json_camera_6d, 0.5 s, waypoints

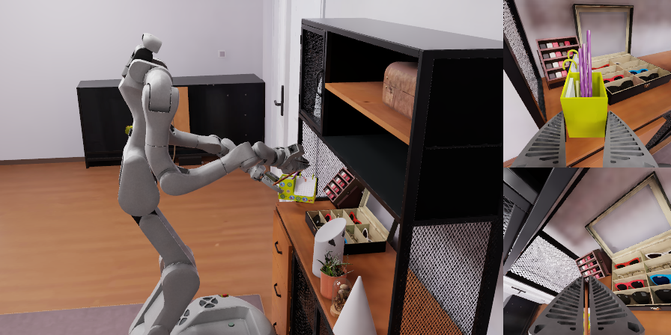R 229 -13 2071, 63 11 77, 29 88 -37, 6. L 146 96 2406, 82 57 -4, -28 33 -90, 73. Base. Camera 1039, 0 -94 -34
{"right": {"position": [0.229, -0.013, 2.071], "rotation": [0.719, -0.453, -0.527, 0.289, 0.885, -0.366], "gripper": 0.006}, "left": {"position": [0.146, 0.096, 2.406], "rotation": [0.501, -0.751, -0.431, -0.276, 0.333, -0.902], "gripper": 0.073}, "base": [0.000, 0.000, 0.000]}

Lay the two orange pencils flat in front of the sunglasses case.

{"right": {"position": [0.238, 0.019, 2.063], "rotation": [0.754, -0.376, -0.538, 0.172, 0.904, -0.392], "gripper": 0.000}, "left": {"position": [0.148, 0.119, 2.416], "rotation": [0.500, -0.752, -0.429, -0.273, 0.334, -0.902], "gripper": 0.033}, "base": [0.000, 0.000, 0.000]}
